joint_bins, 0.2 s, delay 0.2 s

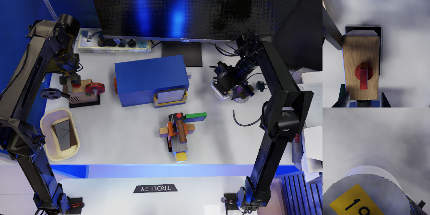R joints -1 124 106 -79 -12 -129, 389 -276 61, -15 21 -97, 79 61 1, 78. L joints -10 114 114 -85 -9 -107, 396 263 156, 7 14 -99, 99 12 8, 32. Camera 7 -2 856, 37 -3 -93, -2 -100 3

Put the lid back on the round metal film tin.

123 129 129 129 128 126 108 128 128 128 128 128 128 91
